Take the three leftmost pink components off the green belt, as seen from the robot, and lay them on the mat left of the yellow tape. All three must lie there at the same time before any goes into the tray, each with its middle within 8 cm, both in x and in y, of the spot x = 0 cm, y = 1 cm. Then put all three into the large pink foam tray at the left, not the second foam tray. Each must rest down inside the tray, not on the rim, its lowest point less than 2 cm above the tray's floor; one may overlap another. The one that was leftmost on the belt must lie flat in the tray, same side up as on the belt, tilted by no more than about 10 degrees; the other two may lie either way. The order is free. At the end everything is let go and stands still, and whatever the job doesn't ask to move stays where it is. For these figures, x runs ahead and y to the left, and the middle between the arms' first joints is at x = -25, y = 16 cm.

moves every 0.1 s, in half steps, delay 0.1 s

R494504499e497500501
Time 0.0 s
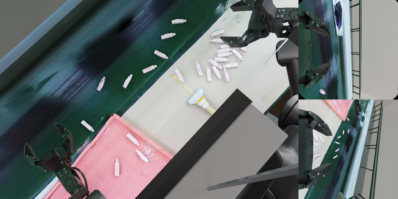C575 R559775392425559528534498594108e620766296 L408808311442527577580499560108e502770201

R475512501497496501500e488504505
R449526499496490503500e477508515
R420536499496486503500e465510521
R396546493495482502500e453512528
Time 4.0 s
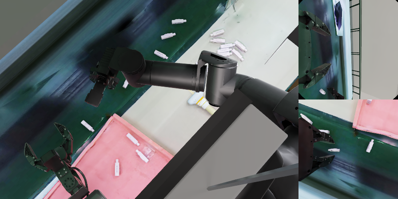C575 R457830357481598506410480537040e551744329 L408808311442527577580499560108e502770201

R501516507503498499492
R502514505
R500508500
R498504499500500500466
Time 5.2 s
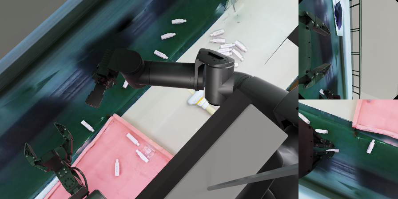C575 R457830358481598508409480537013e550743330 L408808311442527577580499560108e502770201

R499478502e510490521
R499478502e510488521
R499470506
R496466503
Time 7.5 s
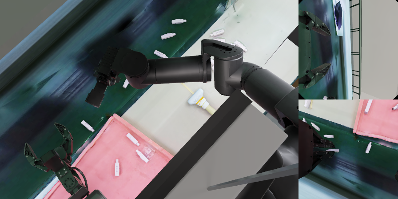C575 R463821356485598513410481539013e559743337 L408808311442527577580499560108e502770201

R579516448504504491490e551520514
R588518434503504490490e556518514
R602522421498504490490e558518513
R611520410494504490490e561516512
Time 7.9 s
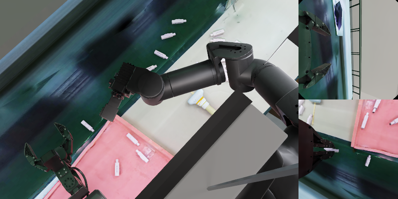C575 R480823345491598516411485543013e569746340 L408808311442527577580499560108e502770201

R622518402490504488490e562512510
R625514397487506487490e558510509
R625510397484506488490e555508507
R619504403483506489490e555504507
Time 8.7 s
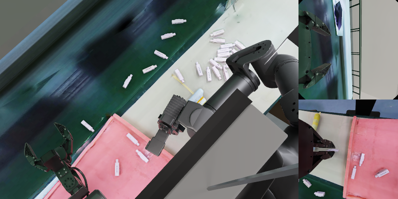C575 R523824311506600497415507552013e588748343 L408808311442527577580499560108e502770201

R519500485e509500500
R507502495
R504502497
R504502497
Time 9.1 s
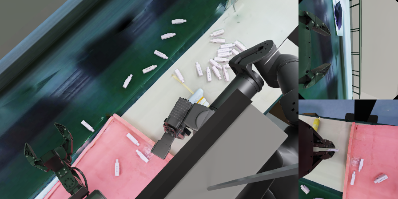C575 R525823309507600496415508552013e590748343 L408808311442527577580499560108e502770201

R504502497
R504502497
hold
R503508499
R503516499499500497490
R502522501
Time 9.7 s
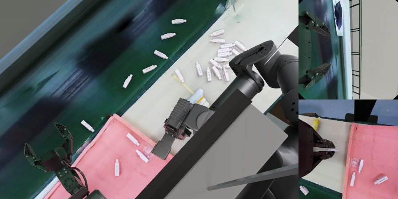C575 R526825309507600496415508552013e590749342 L408808311442527577580499560108e502770201

R499522502
R501522498
R499522497
R499516497
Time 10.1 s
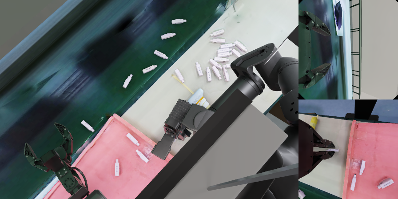C575 R526829309508600496415509552013e591750341 L408808311442527577580499560108e502770201

R498510499
R498506499500500500515
R498502499500500500515
R498500499500498500513
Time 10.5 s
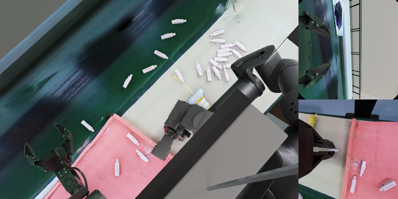C575 R526831309508600495415509552022e591751340 L408808311442527577580499560108e502770201

R498500499500498500506
hold
hold
hold
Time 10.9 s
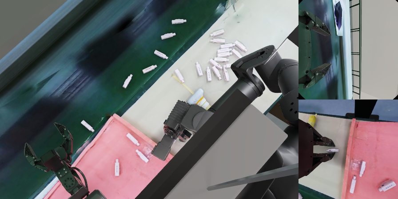C575 R526831309508600496415509552027e591751340 L408808311442527577580499560108e502770201

hold
R500488500
R500476500
R499470502
R498478504
R499476502499502502523
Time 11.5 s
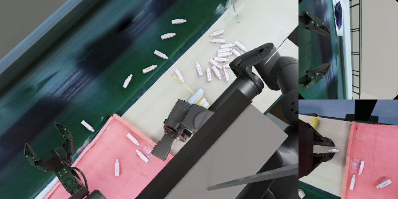C575 R526826309508600495415509551027e590749342 L408808311442527577580499560108e502770201

R501472503500502500523
R501470503500500500517e486478520
R496470503502500501506
R496472504
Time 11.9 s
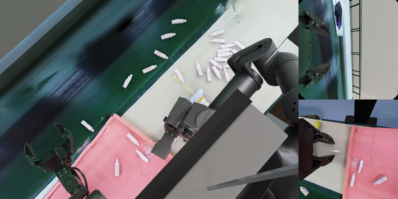C575 R526821309508600495415510552049e588747344 L408808311442527577580499560108e502770201

R497484501
R500494500
hold
hold
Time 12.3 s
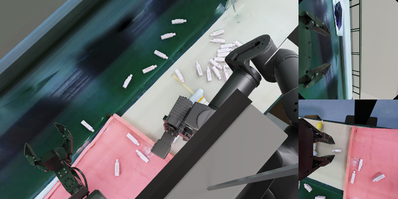C575 R526819309508600496415509552049e587745346 L408808311442527577580499560108e502770201

hold
R496502504e504500500
R484506519502498501500e500500500
R467514539506496501500e496500500
R450518560508496502500e489500499
R437520574508496502500e485498499
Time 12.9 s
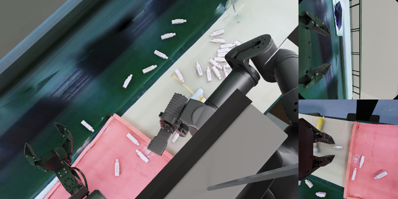C575 R520821316508600499413507550049e585745346 L408808311442527577580499560108e502770201

R429520585509496504500e480498499
R423518593507496504500e478496500
R423516596503496504500e476496499
R423512598498498508500e476496499
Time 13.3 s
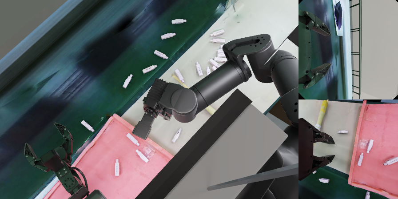C575 R505826333506600503411504545049e582744345 L408808311442527577580499560108e502770201

R429510594496500509500e478494500
R432506587492502512500e476494499
R437502578488502514500e477494497
R444498568486504515500e479496498
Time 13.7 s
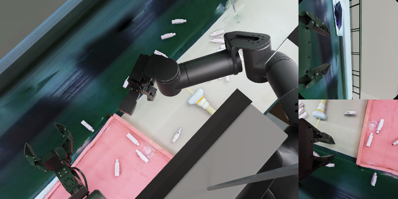C575 R493827348499600498410500544049e578743345 L408808311442527577580499560108e502770201

R451496558486504515500e480496499
R457494546486504515500e483496498
R467492535488504514500e487496500
R474492525492504512500e491496500
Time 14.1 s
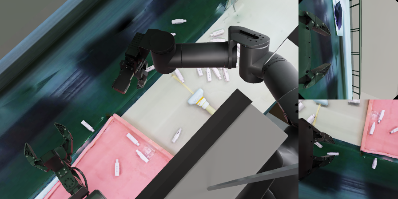C575 R484827359488599488411495546049e574743345 L408808311442527577580499560108e502770201

R484494514495502506500e494498499
R493498505e496500498
R497498501
hold
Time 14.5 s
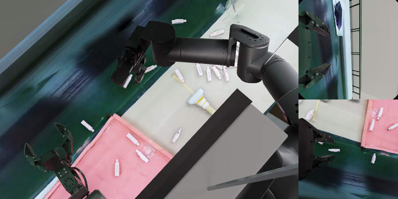C575 R481826361484598485412493547049e573742345 L408808311442527577580499560108e502770201

hold
hold
R499508497499500502490
R497518496499502502490
R499524497498504499486
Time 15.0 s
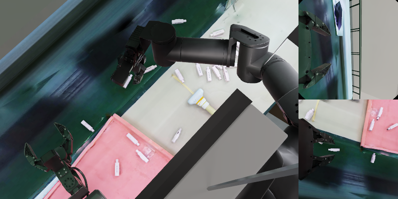C575 R481827361483598485413492548042e573742345 L408808311442527577580499560108e502770201

R499524497498502499491
R501522498500500500494
R503524499
R501520498
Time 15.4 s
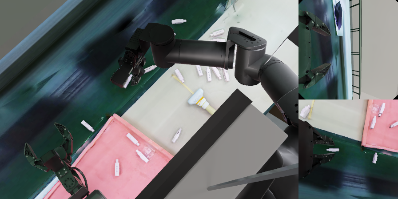C575 R481831361483597485413493549034e572743343 L408808311442527577580499560108e502770201

R503514499
R500506500500500500466
R502504501500500500466
R500502500500500500476
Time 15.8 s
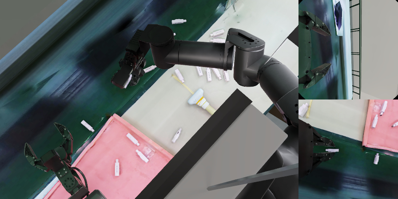C575 R481833361484597485413493549012e571744343 L408808311442527577580499560108e502770201

R500502500500500500488
R500502500500500500488
R500502500500500500488
R500490500
R500478500
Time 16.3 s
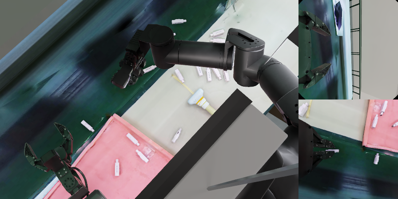C575 R481832361484597485413493548012e571744343 L408808311442527577580499560108e502770201

R502470501
R501474503
R498474504
R498470504
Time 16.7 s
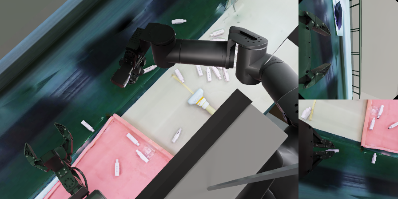C575 R481828360484597484413493548012e573743344 L408808311442527577580499560108e502770201

R498466504
R498466504
R498470504
R500482504
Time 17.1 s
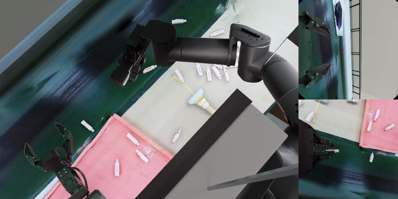C575 R481822360484597484413493548012e574742346 L408808311442527577580499560108e502770201

R501492503
hold
hold
hold
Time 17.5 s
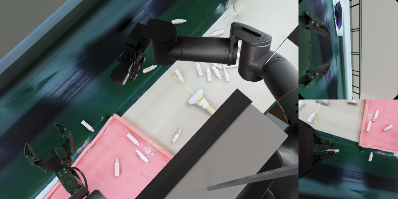C575 R481821361484597485413493548012e575741346 L408808311442527577580499560108e502770201

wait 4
R501500498e504502500
R503500490502502501490e509502500
R507504477e517504502
R514508462502500501490e525504503
R521510448504500502490e531504504
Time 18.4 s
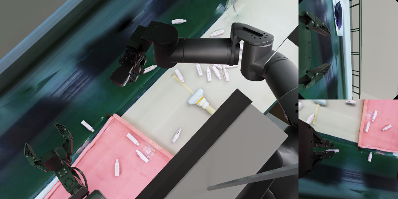C575 R482821358483597486414492550012e577742346 L408808311442527577580499560108e502770201

R532512435e536504504
R544514419501498498490e538506503
R555514411e541504503
R568514400497498496490e544502502
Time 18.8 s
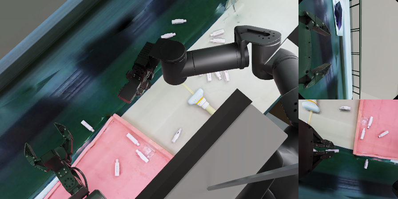C575 R490823343482598488414491550012e586742348 L408808311442527577580499560108e502770201

R582512393496498494490e546502503
R593508390495500493490e547500501
R600504389493500492490e547498501
R605500396494500490490e545496500
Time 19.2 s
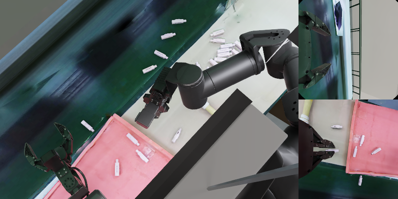C575 R508824322487598485415497552012e595742348 L408808311442527577580499560108e502770201

R606494403492498489490e543496499
R602488412491498491490e540494500
R592486427493500492490e536494500
R578486441495500493490e528494498
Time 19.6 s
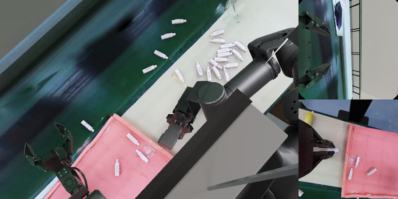C575 R528822305493598480415505552012e602741348 L408808311442527577580499560108e502770201

R560488456495500493490e521496499
R536492473e512498499
R514498489e504500500
R504500496
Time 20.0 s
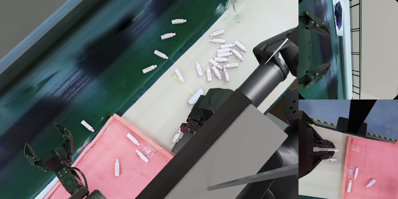C575 R536820299496597478415509552012e605741348 L408808311442527577580499560108e502770201

hold
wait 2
R500512500
R500524500
R501526498
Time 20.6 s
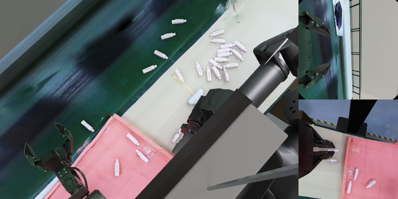C575 R536822299496598478415508552012e606741348 L408808311442527577580499560108e502770201

R501526498
R499528497
R501524498
R499520497
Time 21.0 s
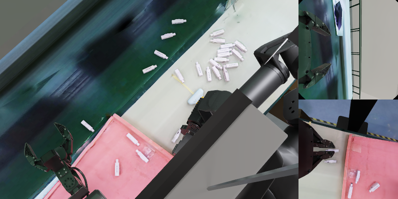C575 R536827299496598478415509552012e607742346 L408808311442527577580499560108e502770201

R498520499
R498518499
R500512500
R498506499499500502516
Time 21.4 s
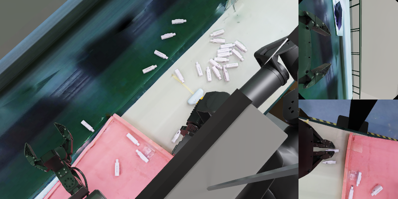C575 R536831299497597478415509552012e607743346 L408808311442527577580499560108e502770201

R498502499499500502516
R500502500500502500513
R500500500500500500506
hold
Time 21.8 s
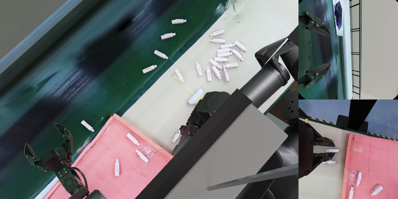C575 R536831299496597478415508552026e607744345 L408808311442527577580499560108e502770201

hold
hold
hold
R499488502
R500476500
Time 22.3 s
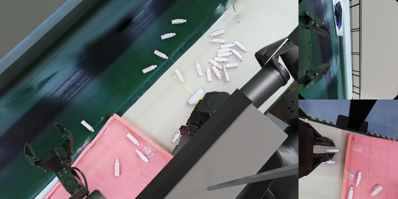C575 R536830299496597478415508552027e607743345 L408808311442527577580499560108e502770201

R500470500
R500478500
R499478502502500501523
R499472502502500501523
